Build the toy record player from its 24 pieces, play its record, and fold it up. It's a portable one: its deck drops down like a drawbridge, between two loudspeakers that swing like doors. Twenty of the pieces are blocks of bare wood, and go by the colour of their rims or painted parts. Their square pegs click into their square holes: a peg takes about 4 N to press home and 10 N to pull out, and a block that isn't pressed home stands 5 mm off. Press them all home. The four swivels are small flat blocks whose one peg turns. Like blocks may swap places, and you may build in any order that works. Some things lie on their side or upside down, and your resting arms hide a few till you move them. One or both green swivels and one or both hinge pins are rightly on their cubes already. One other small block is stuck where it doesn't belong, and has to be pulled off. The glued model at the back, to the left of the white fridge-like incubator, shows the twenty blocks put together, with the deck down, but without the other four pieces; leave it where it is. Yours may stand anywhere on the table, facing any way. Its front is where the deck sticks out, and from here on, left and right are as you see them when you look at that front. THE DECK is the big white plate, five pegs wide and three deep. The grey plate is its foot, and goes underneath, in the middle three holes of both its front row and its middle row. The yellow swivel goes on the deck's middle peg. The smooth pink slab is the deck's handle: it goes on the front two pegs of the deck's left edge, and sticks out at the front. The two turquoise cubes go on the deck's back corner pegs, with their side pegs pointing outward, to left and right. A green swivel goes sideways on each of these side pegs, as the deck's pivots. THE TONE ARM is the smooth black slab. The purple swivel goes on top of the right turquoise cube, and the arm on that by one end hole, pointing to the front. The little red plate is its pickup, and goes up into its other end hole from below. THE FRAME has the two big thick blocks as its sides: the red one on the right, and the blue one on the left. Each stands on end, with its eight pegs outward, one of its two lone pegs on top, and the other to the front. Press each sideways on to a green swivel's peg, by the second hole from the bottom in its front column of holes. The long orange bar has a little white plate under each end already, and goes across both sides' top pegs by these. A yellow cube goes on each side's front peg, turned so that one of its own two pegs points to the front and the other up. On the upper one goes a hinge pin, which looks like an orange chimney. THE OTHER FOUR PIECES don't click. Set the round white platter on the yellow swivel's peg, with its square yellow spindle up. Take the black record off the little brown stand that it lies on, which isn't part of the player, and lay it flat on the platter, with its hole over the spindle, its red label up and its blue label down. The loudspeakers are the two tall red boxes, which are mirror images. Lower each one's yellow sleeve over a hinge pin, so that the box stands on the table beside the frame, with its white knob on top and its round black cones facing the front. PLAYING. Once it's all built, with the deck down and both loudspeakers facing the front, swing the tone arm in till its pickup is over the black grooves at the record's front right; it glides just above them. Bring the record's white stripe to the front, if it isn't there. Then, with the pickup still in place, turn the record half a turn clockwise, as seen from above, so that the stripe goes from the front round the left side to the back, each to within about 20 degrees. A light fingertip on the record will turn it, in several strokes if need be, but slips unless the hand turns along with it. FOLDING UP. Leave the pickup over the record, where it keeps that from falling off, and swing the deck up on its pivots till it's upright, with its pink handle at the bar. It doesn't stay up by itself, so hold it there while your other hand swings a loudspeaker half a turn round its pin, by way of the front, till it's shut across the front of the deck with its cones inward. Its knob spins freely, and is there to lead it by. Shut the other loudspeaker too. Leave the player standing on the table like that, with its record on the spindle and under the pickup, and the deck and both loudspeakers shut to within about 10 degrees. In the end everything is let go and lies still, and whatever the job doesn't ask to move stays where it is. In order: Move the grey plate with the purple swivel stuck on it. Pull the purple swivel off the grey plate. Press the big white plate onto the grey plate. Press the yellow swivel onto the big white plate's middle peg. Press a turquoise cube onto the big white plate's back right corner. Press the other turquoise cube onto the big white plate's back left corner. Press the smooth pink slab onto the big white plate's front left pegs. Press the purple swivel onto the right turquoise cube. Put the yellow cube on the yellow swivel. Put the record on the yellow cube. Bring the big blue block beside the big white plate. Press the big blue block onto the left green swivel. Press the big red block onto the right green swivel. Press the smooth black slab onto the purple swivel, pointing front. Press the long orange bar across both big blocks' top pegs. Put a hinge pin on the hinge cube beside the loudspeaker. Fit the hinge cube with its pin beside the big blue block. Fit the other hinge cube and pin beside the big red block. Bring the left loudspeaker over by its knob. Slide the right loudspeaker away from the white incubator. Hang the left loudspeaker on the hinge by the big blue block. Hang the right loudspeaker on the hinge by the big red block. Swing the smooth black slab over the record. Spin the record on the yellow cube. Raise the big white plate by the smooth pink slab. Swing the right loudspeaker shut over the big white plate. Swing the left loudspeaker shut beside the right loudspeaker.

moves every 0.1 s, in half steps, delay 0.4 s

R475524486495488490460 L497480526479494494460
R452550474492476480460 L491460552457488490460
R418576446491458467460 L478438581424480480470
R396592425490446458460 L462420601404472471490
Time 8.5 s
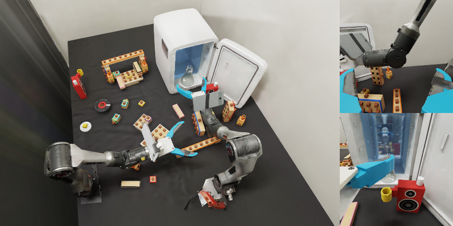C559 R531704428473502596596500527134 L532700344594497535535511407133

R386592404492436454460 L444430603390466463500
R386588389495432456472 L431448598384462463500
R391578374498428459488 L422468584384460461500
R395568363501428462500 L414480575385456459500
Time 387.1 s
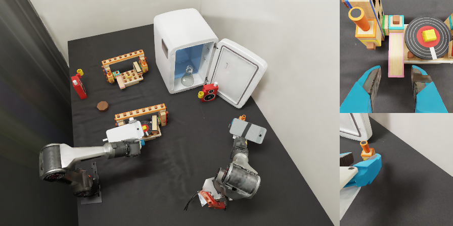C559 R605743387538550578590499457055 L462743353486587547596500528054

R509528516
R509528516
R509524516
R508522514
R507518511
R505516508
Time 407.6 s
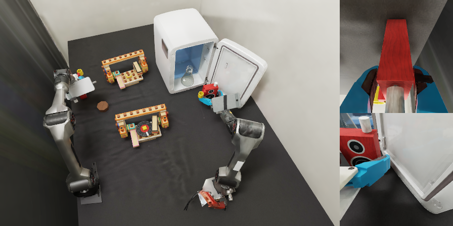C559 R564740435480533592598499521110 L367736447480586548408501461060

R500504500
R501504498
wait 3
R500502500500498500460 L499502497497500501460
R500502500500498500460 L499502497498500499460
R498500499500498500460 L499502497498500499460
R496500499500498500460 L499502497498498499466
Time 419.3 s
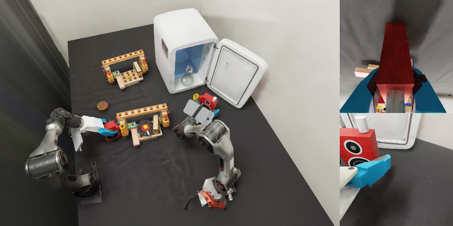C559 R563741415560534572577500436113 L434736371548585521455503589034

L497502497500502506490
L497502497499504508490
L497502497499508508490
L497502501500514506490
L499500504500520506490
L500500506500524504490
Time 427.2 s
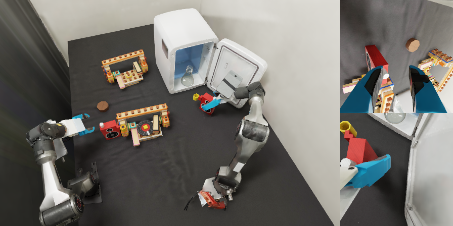C559 R560734415450576541563499578113 L411710366508583555460452578045

hold
hold
R500514500500500500460
R501528498500500500460
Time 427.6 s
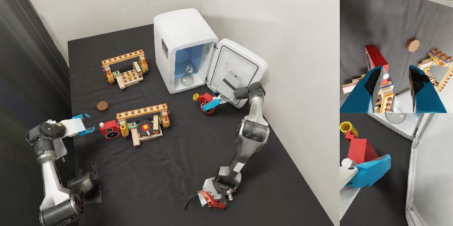C559 R559734414450576541562499578113 L411710366508583555460452578045

R503534499500500500462
R507532505501500498481
R508522507501502498492
R507510509
R506504507
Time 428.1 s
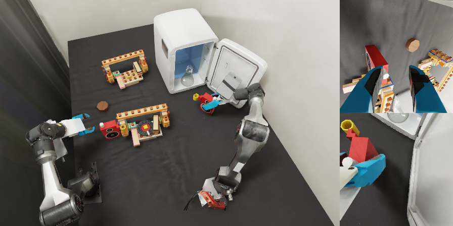C559 R558737412448576539561501579066 L411710366508583555460452578045

R505504508
R505504508
R505504508
R504502506
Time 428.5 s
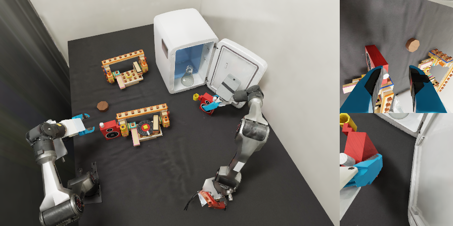C559 R559739413449576539561500579061 L411710366508583555460452578045

R503502503
hold
R500500500500500500460
R500500500500500500460
R500500500500500500460
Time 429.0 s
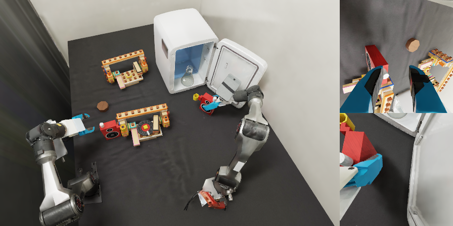C559 R559739413449576540562500579061 L411710366508583555460452578045

R500500500500500500466
R498500499500498500466
R498500499500498500466
hold
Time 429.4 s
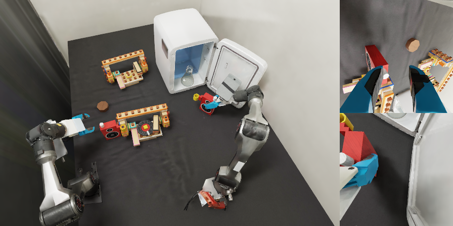C559 R560739414450576540562500578035 L411710366508583555460452578045

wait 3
R499474497
R499450497
R469452480498498495490
R439456464499498491490
R411456452505490491490
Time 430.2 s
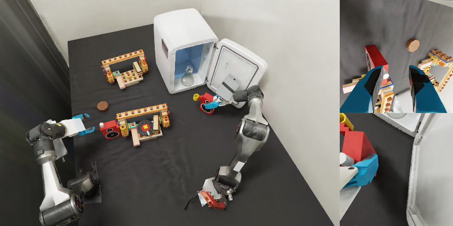C559 R560739414449576540562499579035 L411710366508583555460452578045

R395456444511482493490
R401452440521474491490
R409448440528470489490
R413448442529462485490
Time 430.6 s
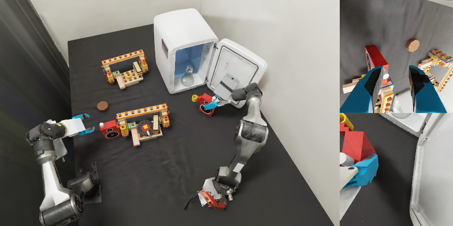C559 R553736408451580536559500581035 L411710366508583555460452578045

R413448442527456485490
R411454452512464496490
R410460460497474509490
R418468469487486519490
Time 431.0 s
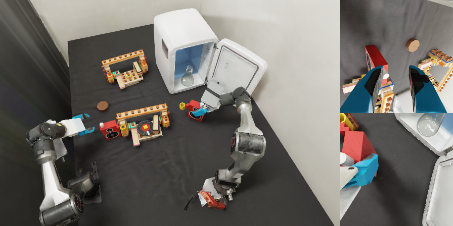C559 R535732394449580531541490591035 L411710366508583555460452578045

R424472476483492523490
R445486488489498517490
R463496497498500512490
R478494502502500507490
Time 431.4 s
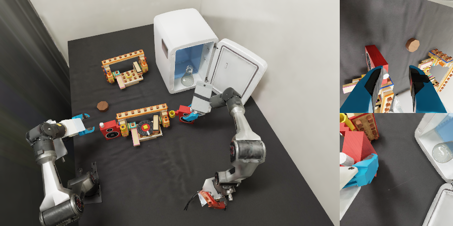C559 R524729387444580522526492596035 L411710366508583555460452578045

R485490505504502506490
R488484508505502504490
R488482508505502504490
R488480508505502504490
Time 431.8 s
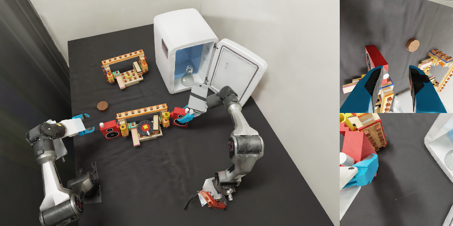C559 R519731385439577516526500597035 L411710366508583555460452578045

R488480508505502504490
R490482509505500504490
R493484506
R496486505
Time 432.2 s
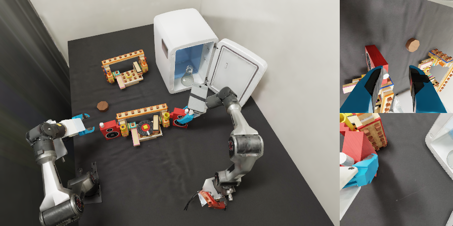C559 R518731385438577516526501597035 L411710366508583555460452578045

R499490504
R499492502
R499496502
hold
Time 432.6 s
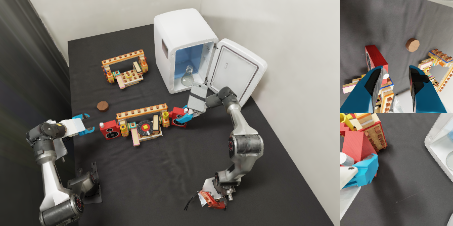C559 R517730386437576517527500596035 L411710366508583555460452578045

hold
hold
hold
R501504498501502498490
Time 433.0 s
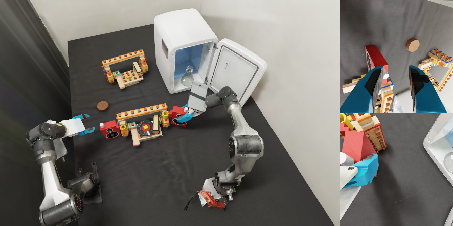C559 R517729386437576518526499596035 L411710366508583555460452578045

R501506496503506499490
R503510497503508497490
R507518494501510496490
R506518496501506496490
R505518498
R504518500
R504516500
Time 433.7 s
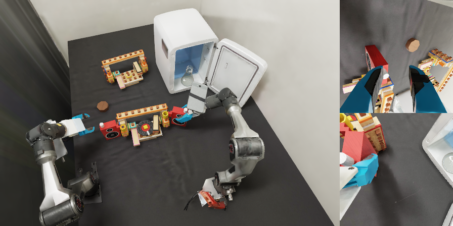C559 R517729385438576521528496596035 L411710366508583555460452578045

R505516498
R503516497
R503516497
R503516497
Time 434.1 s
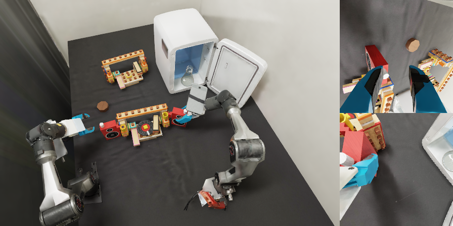C559 R517731386439576522529495596035 L411710366508583555460452578045

R503514499
R503512499
R503510497
R503510497
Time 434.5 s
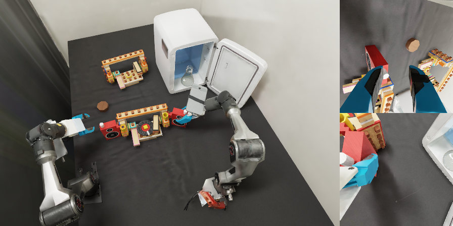C559 R517732385439576522529495596035 L411710366508583555460452578045

R503510497
R503510497
R503510497
R503510497
R504510495
R502508494
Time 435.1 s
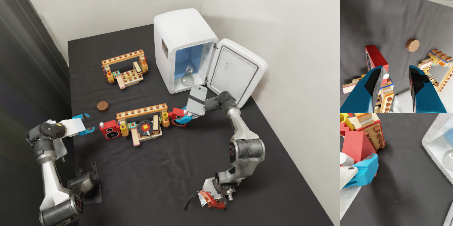C559 R517732386439576523529495595035 L411710366508583555460452578045

R502508494
R503508497
R501508496
R501506496
R501506496
R501506496
R503506497
R501506496
R501504498
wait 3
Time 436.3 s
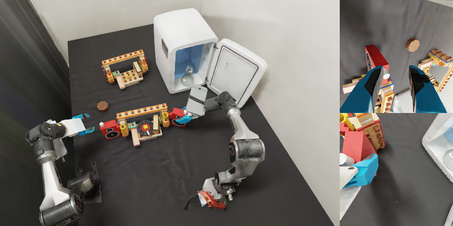C559 R517732385439576523530496595035 L411710366508583555460452578045

R497492503
R496486505
R496486505
R497496503502502501490
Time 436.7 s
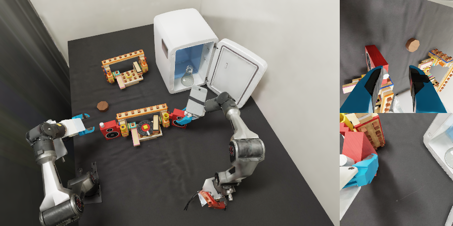C559 R518734385441577522530496595035 L411710366508583555460452578045

R499508504501502496490
R499516504
R500522504
R500520504501500498490
R500518506500498500490
R498510510502490501490
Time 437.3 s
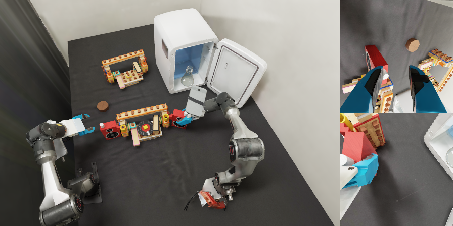C559 R518735385441578522529495595035 L411710366508583555460452578045

R498506512502486501490
R495500513502480501490
R495496513502478501490
R493496512502478501490
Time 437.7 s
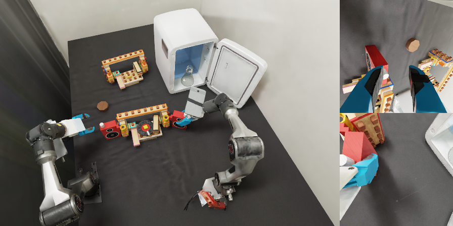C559 R518739385442579521528495596035 L411710366508583555460452578045

R494496511500478500490
R495496509500480500490
R495498507499484502490
R497500503499490502490
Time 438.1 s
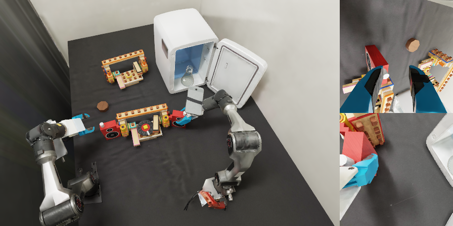C559 R517739388440579515517494598035 L411710366508583555460452578045

R498500499499494502490
hold
hold
hold
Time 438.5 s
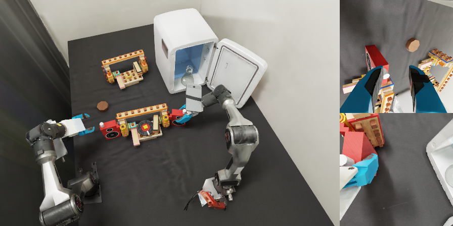C559 R517739389439579510508494599035 L411710366508583555460452578045

hold
hold
hold
hold
hold
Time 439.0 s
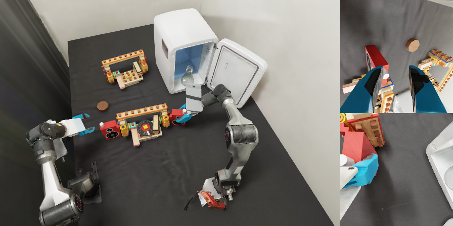C559 R517739389439579510508494600035 L411710366508583555460452578045

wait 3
R498500499500500500527
R498500499500500500527
R498500499500500500523
R504504501501500498505
R504504501
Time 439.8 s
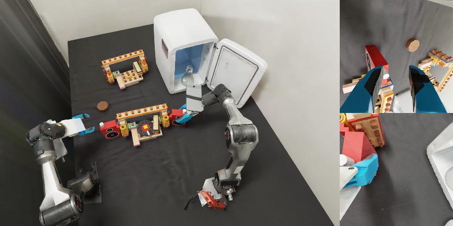C559 R516739389438578509507494600038 L411710366508583555460452578045

R504504501
R504504501
R504504501
R504504501
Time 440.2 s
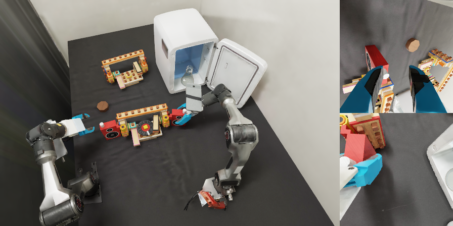C559 R516738389438578509507495600060 L411710366508583555460452578045

R504504501
R503502503
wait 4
R501500515500500500525
R501498530500500500525
R494498528500504500514
R489500513497506501500
